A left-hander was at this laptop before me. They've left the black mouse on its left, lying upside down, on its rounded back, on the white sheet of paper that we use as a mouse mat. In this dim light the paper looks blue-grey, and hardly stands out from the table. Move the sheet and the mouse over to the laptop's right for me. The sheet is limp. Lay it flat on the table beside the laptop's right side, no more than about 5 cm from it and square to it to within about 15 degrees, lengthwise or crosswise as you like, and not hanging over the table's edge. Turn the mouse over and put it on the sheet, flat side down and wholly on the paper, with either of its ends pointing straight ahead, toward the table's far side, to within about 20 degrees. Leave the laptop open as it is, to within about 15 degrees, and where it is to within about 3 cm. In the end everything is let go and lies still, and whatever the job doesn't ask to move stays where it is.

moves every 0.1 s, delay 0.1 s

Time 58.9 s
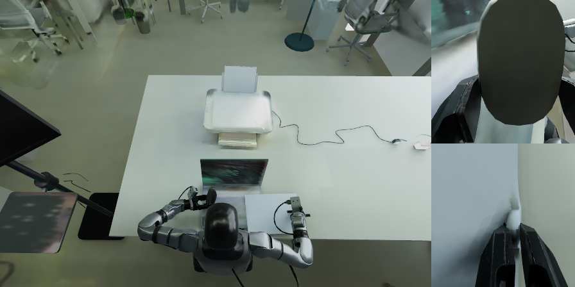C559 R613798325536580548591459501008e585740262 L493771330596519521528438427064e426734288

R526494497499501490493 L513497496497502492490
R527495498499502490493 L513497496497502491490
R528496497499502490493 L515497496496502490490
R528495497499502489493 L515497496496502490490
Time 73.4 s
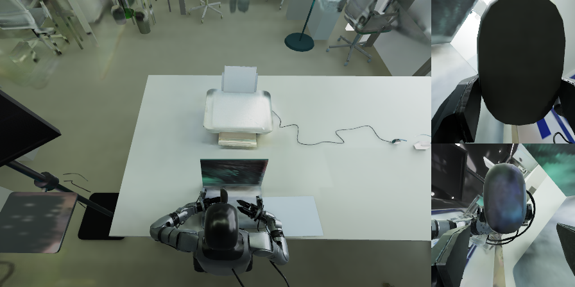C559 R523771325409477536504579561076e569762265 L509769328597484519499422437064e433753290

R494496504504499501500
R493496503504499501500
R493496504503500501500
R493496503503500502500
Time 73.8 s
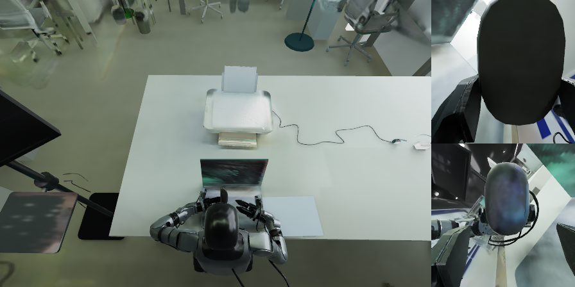C559 R521771325410474534501579562076e568763266 L509769328597484519499422437064e433753290

R494496504503500502500
R494496504503500501500
R495496504503500500500
R496496503503500500500
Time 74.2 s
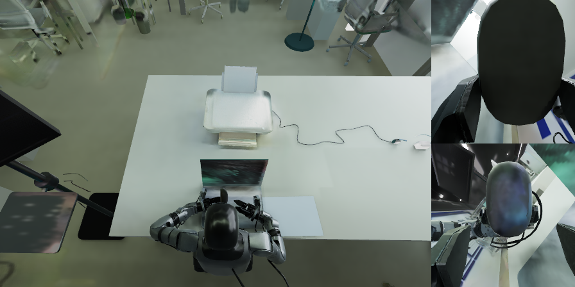C559 R520771325410472534498579562076e567764266 L509769328597484519499422437064e433753290

R497496504503500500500
R497496504503500499500
R498496504503501499500
R498496503503501499500
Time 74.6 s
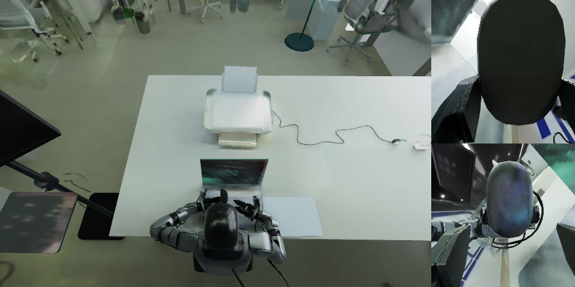C559 R520771325410471533498578562076e566764267 L509769328597484519499422437064e433753290

R498496503
R499497502
R499498501
hold
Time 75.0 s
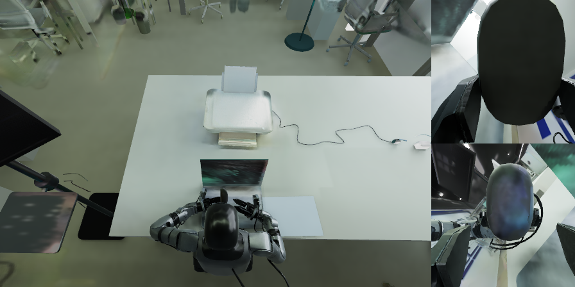C559 R519770326410471533499577564076e566764267 L509769328597484519499422437064e433753290

hold
hold
hold
R496498503
R491496506
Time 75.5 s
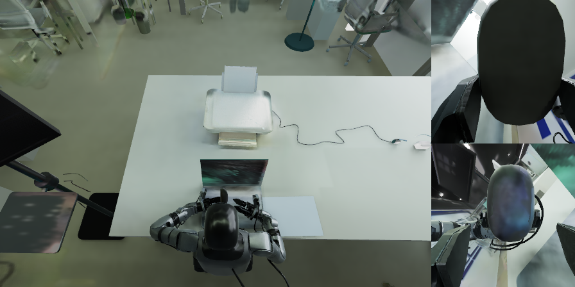C559 R519770326410471533499577564076e566764267 L509769328597484519499422437064e433753290

R489495506
R488495506
R488495506500501500500
R487494507
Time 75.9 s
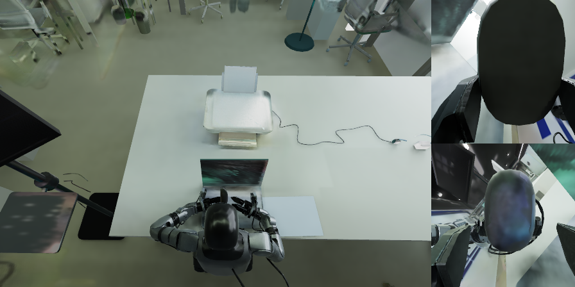C559 R516768329410471534500577564076e565765269 L509769328597484519499422437064e433753290

R488494506
R488495505
R489496504
R490496504
